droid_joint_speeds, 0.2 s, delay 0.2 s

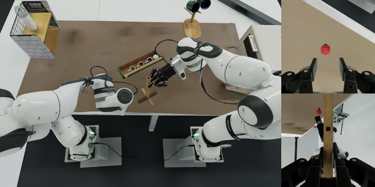R joints 19 -15 8 -148 72 104 48, 246 -24 190, -44 80 -41, -87 -49 0, 18. L joints -55 -31 -16 -166 18 135 73, 197 150 57, 31 17 -94, -48 88 0, 45. Camera -203 21 1079, 40 0 -92, 1 -100 0

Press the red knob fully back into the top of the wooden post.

[0.00, 0.00, 0.00, 0.00, 0.00, 0.00, 0.00, 1.00, 0.00, 0.00, 0.00, 0.00, 0.00, 0.00, 0.01, 0.49]
